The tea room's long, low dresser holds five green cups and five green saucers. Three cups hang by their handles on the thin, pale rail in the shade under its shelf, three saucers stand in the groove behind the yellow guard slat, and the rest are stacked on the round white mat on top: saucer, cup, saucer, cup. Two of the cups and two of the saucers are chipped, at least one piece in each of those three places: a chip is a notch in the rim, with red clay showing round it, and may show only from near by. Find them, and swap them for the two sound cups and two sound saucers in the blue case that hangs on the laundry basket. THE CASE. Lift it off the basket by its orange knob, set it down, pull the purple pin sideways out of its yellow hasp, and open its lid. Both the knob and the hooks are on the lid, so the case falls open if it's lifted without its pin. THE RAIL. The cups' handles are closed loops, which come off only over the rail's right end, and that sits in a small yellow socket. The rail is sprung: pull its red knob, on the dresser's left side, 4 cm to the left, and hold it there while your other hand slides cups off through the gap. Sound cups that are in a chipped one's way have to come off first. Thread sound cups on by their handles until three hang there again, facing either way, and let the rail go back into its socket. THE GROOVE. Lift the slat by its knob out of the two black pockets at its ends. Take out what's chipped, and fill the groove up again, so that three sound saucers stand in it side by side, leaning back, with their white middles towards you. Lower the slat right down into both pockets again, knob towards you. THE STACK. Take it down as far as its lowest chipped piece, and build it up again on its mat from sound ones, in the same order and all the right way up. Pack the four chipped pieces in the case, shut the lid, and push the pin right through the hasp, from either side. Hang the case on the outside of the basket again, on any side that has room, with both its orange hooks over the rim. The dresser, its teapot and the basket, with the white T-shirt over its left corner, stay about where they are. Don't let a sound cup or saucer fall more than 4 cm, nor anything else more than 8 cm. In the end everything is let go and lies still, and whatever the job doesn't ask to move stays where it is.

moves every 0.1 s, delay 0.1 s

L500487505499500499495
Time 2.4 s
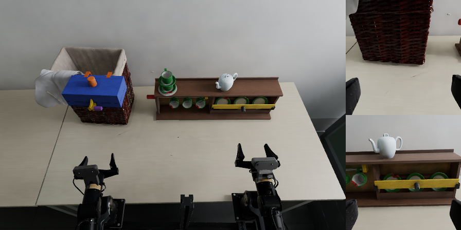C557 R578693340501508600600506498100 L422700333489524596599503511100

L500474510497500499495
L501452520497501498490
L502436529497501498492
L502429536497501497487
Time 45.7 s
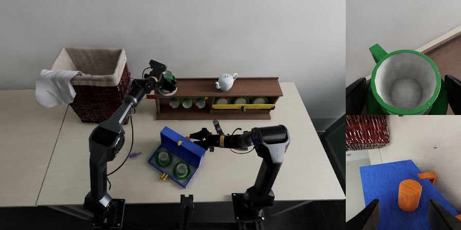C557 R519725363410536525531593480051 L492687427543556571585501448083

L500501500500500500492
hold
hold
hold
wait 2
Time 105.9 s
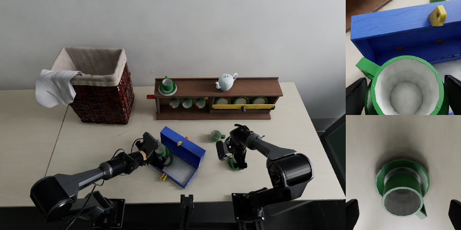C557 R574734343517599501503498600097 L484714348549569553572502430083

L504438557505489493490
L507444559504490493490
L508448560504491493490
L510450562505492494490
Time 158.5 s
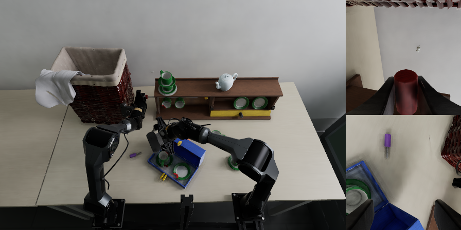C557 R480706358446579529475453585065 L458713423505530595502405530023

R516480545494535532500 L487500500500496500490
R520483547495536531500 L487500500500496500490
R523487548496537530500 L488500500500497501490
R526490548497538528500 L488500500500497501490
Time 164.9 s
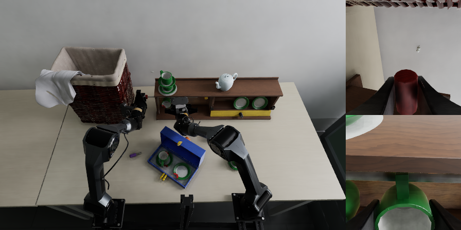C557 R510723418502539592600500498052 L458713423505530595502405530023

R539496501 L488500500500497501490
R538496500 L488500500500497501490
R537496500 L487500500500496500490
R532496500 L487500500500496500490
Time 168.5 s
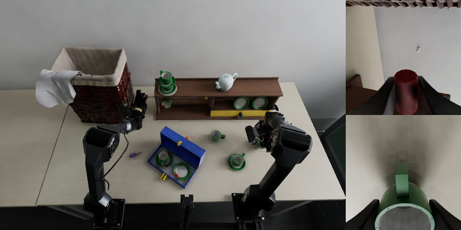C557 R610744367508600502502498600051 L458713423505530595502405530023

R501503494 L488500500500497500490
R501503494 L488500500500497501490
R501502494 L487500500500496500490
R501502495 L488500500500496500490
R501501497 L488500500500497501490
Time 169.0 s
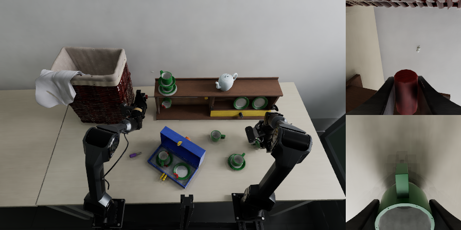C557 R610744366509600502502498600051 L458713423505530595502405530023

L488500500500497501490
L487500500500496500490
L487500500500496500490
L488500500500497501490
L488500500500497501490
R499500499500500501514 L487500500500496500490
R499500499500500501514 L487500500500496500490
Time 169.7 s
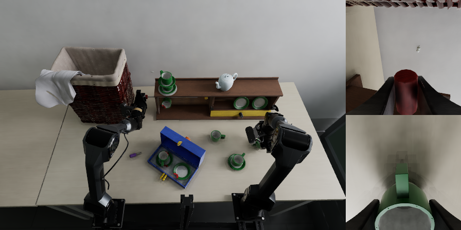C557 R610745366509600501502499600053 L458713423505530595502405530023

R499500499500500500509 L488500500500497501490
L488500500500497501490
L487500500500496500490
L487500500500496500490
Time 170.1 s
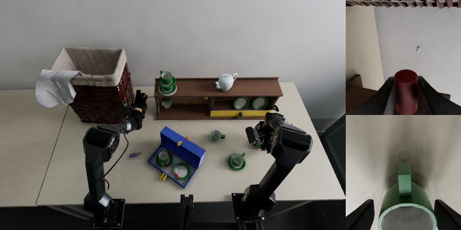C557 R610745365509600501502499600064 L458713423505530595502405530023

R497486501 L488500500500497501490
R496474501 L488500500500497501490
R494463502501501501500 L487500500500496500490
R492457505503501502500 L487500500500496500490
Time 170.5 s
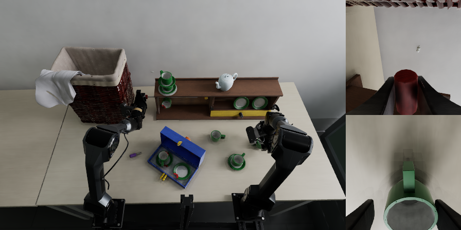C557 R610741364509600500503500600064 L458713423505530595502405530023

R477463511508507507500 L488500500500497501490
R462469515513512512500 L488500500500497501490
R444476523518518517500 L488500500500496500490
R431479527521522521500 L487500500500496500490
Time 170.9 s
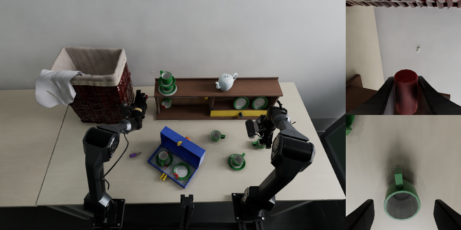C557 R602730366501600507511493599064 L458713423505530595502405530023

R425483531522523523500 L488500500500497501490
R423484535522524524500 L488500500500497501490
R424484535520524524500 L487500500500496500490
R425484535519524524500 L488500500500496500490
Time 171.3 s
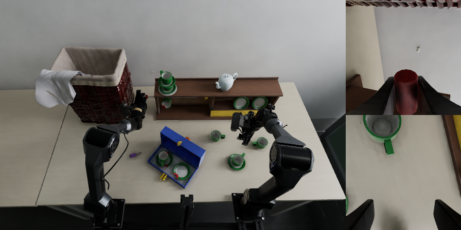C557 R577726374481594529537480591064 L458713423505530595502405530023

R426483535518524523500 L488500500500497501490
R426482535518525522500 L487500500500497501490
R427481535516526521500 L487500500500496500490
R429482534514526521500 L488500500500496500490
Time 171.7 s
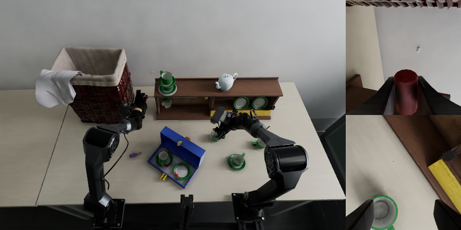C557 R550722384468580551563477575064 L458713423505530595502405530023

R430481532512527520500 L488500500500497501490
R431477534512528519500 L487500500500497501490
R431474535512529518500 L488500500500497500490
R433474534511530516500 L487500500500496500490
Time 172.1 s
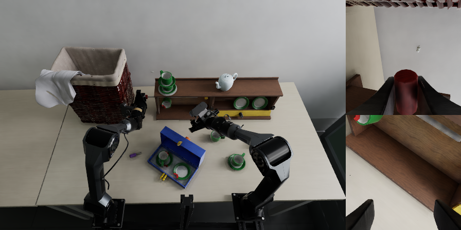C557 R525718392469566569584485552064 L458713423505530595502405530023

R435479530511530515500 L487500500500496500490
R437484527511530514500 L488500500500497501490
R445494520513529512500 L488500500500497501490
R452502515514527510500 L487500500500496500490
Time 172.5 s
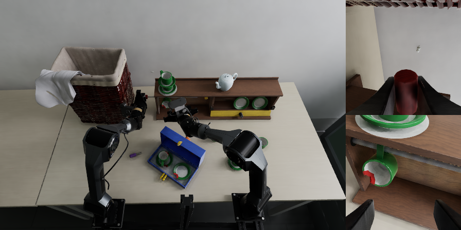C557 R501714402484553583597495522064 L458713423505530595502405530023

R468506514512521508500 L487500500500496500490
R480507516510516506500 L488500500500497501490
R494504519506510504500 L488500500500497501490
R502501521504506502500 L487500500500496500490
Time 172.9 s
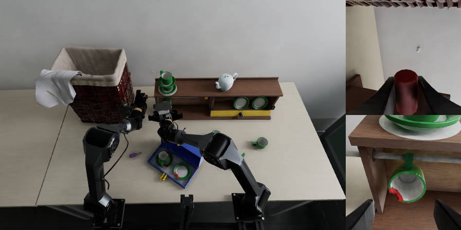C557 R488719406498543590600500502064 L458713423505530595502405530023

R504497515503504501500 L487500500500496500490
R504494510502503501500 L488500500500497501490
R502493506 L488500500500497501490
R502493504 L488500500500496500490
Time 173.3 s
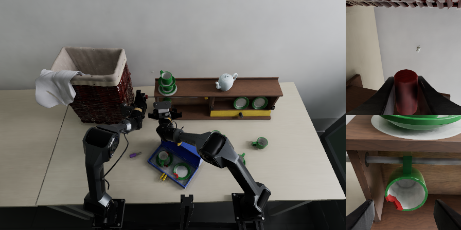C557 R488720409500542591600501499064 L458713423505530595502405530023

R502494504 L487500500500496500490
R502494504 L488500500500497501490
R502495503 L488500500500497501490
R502496502 L488500500500497500490
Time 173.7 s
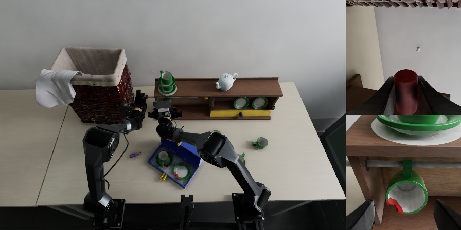C557 R488719410500541591600502499064 L458713423505530595502405530023

R501499501 L488500500500496500490
L487500500500496500490
L488500500500497501490
L488500500500497501490
L488500500500496500490
R501503504502499499500 L487500500500496500490
R502506509504499499500 L488500500500497501490
